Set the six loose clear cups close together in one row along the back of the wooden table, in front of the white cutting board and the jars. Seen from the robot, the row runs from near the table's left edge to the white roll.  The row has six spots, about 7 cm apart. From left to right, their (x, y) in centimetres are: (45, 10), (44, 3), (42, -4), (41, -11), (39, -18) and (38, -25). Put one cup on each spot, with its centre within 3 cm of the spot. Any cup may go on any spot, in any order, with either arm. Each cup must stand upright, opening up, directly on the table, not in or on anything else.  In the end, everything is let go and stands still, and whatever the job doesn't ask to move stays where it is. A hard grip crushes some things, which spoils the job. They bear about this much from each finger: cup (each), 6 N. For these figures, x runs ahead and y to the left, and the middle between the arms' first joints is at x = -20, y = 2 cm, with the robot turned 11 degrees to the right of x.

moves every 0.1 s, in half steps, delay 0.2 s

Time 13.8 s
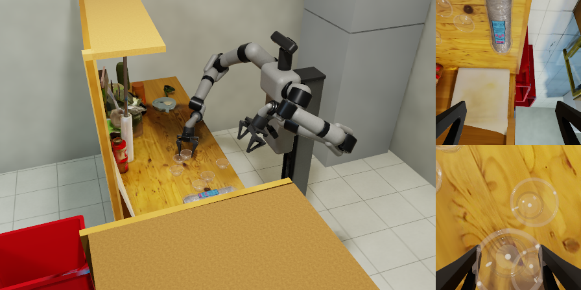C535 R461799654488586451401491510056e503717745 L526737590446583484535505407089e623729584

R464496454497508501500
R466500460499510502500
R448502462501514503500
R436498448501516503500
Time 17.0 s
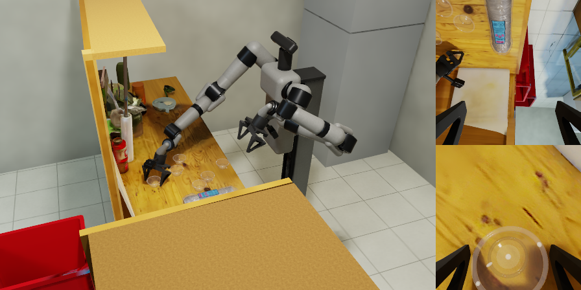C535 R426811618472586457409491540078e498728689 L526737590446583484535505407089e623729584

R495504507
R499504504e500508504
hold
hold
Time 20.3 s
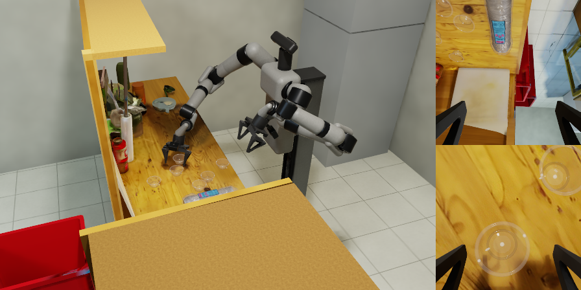C535 R449800640483588456402491519085e497726729 L526737590446583484535505407089e623729584

R506500496
R503500497
hold
hold
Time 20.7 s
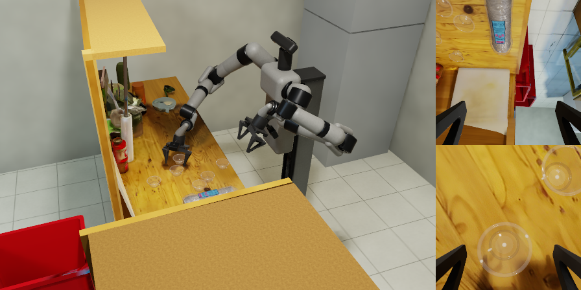C535 R450800640484588456402492519085e497726729 L526737590446583484535505407089e623729584

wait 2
R502526501
R504554501
R502564507
R498560510
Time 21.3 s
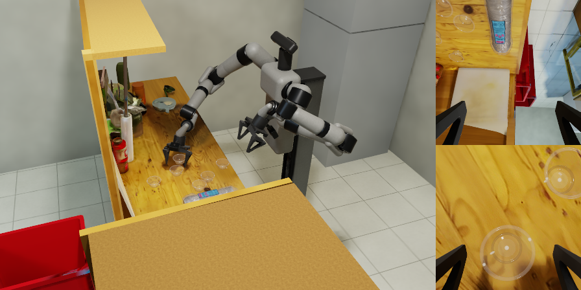C535 R451804639485587453402494519085e498728729 L526737590446583484535505407089e623729584

R494528504503498503471
R493510502501498503471
R493502502501498503483
R492502505
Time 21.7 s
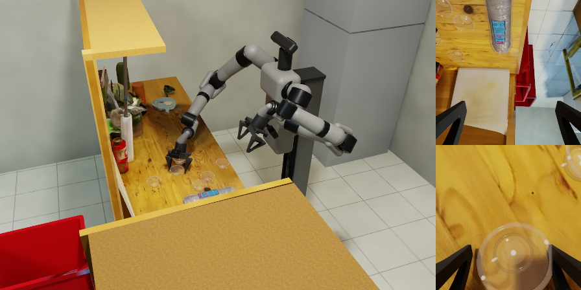C535 R452811639485588454402494520065e499731727 L526737590446583484535505407089e623729584

R492502505
R492502505
R493502506
R496502505
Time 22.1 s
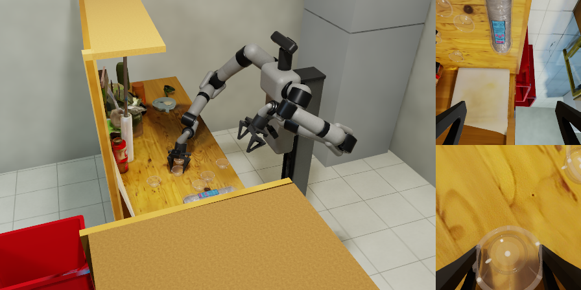C535 R452811639485588454402493519056e499731727 L526737590446583484535505407089e623729584

R496480505
R497458503
R498436499
R505426493
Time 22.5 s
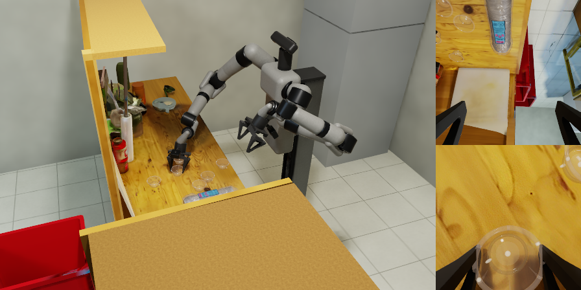C535 R451810640485588456402492519056e499730727 L526737590446583484535505407089e623729584

R505450493
R501478498
R505496498
R508498496
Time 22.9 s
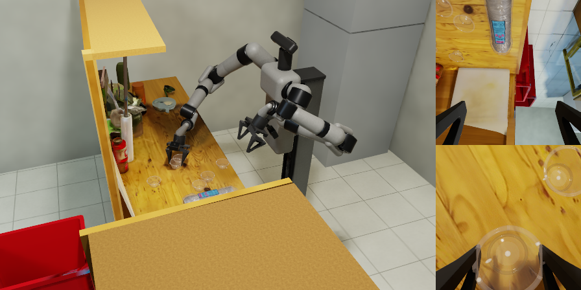C535 R450800640484588455402491518056e497726729 L526737590446583484535505407089e623729584

R508498496
R508498496
R505498498
R505498498
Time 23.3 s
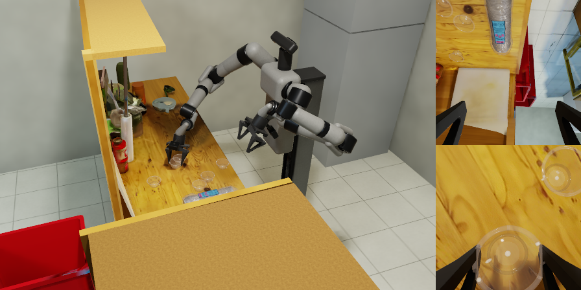C535 R450800640484588455402492518056e497725730 L526737590446583484535505407089e623729584

hold
hold
hold
hold
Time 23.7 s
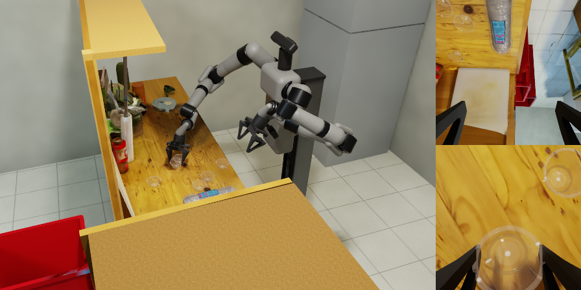C535 R451799640485588455402492518056e497726729 L526737590446583484535505407089e623729584

R471500498500508500500
R440500495502516501500
R439500492501514503500
R444500490501512503500
R432498488501514503500
R420496492500516504500
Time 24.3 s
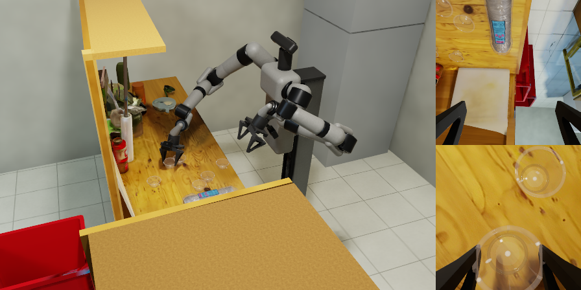C535 R442800639481588457404493527056e496727725 L526737590446583484535505407089e623729584

R422500490500516506500
R432510488500514504500
R440514488501512503500
R466504487501504503500
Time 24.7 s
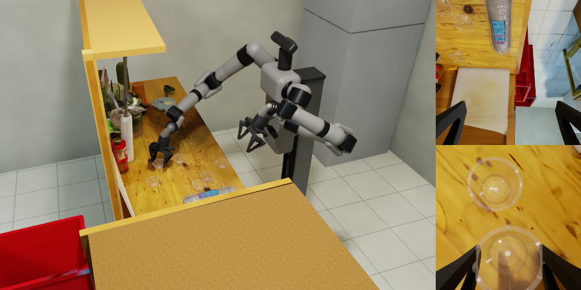C535 R428801639475588460408492539056e495727716 L526737590446583484535505407089e623729584

R477508487500502504500
R479520494
R480526497501502503500
R485524499
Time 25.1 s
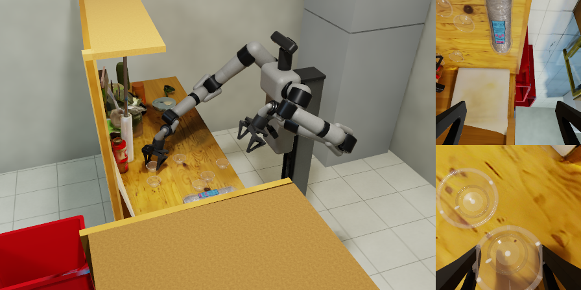C535 R421804637472588461410491544056e494728708 L526737590446583484535505407089e623729584

R493514497
R499514497
R498514499
R499518504
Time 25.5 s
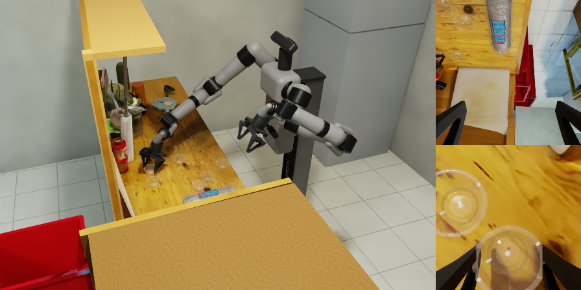C535 R419807637471588462411490545056e495728704 L526737590446583484535505407089e623729584

R499518502
R497514501
R498512499
R498510499
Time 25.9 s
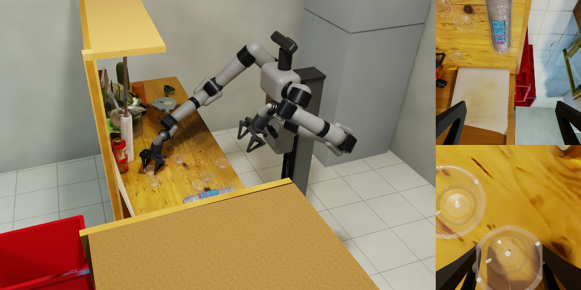C535 R419810637471588462411490545056e495729703 L526737590446583484535505407089e623729584

R499510502
R499508502502500501524
R499506502502500501524
R497504501502500501514
